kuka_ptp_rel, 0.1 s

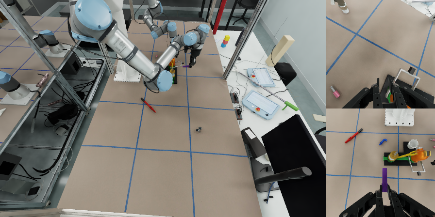R joints 51 -35 82 -112 128 222, 592 -134 238, -12 -1 -99, -2 100 0, 20. L joints -34 -121 -102 -93 -102 -96, 477 180 105, 20 0 -98, 47 -88 9, 30. Camera 402 -1118 1009, -2 56 -83, 100 6 1

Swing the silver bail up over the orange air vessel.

R: GRIP(0.0)
L: PTP_REL {A1 0.02, A2 -0.04, A3 0.04, A4 0.12, A5 0.00, A6 -0.07}
